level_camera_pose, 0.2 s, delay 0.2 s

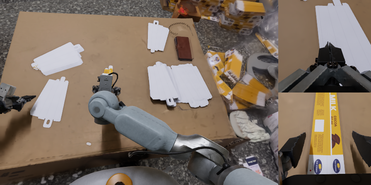R -44 768 421, -2 76 65, 100 3 1, 71. L -353 759 342, 40 68 62, 91 -20 -37, 0. Camera 804, 13 88 46, 99 -15 0
R489692355498576565600503501071 L412690335540568562591480463000

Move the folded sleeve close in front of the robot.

R489691356501576565600500499071 L409693334540568561591480463000
